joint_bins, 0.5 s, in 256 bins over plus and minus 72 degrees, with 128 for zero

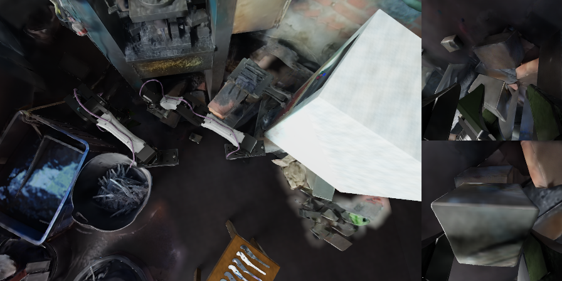R joints 54 172 130 -23 5 -1, 343 226 238, 30 29 -91, 80 -59 8, 79. L joints 41 147 81 -40 8 -77, 278 397 278, -12 -29 -95, 85 46 -25, 86. Camera -92 -2 1323, 18 -6 -98, -10 -99 4

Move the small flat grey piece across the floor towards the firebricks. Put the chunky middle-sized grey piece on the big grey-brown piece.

128 132 128 130 127 128 112 128 128 128 128 128 128 255
